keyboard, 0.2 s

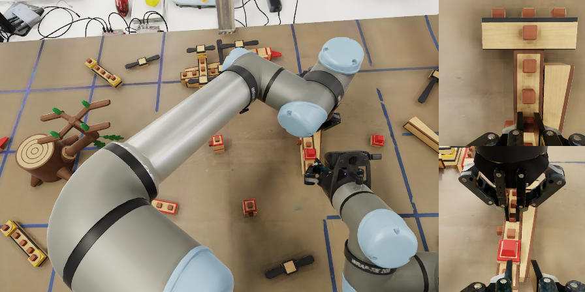R 215 680 253, -3 71 70, 100 0 4, 21. L 203 720 363, 2 100 -1, 100 -2 -5, 14. Camera 786, -6 91 41, 100 7 0

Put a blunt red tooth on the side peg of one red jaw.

R> d1 x1 L> x14
